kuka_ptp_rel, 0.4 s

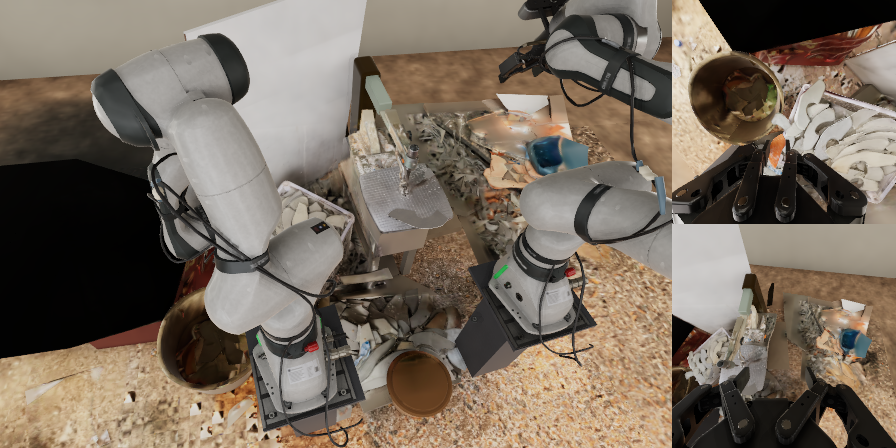R joints -1 -64 -10 -164 -6 128 -6, 350 -359 390, 48 1 -88, 0 -100 -1, 89. L joints 24 26 -4 -157 1 179 -42, 326 411 -53, -5 -5 -100, 87 -50 -2, 29. Camera -361 316 990, 56 -18 -81, -29 -96 1

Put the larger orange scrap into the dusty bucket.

L: PTP_REL {A1 13.41, A2 11.57, A3 4.17, A4 3.30, A5 5.46, A6 7.71, A7 10.75}
L: GRIP(0.3)
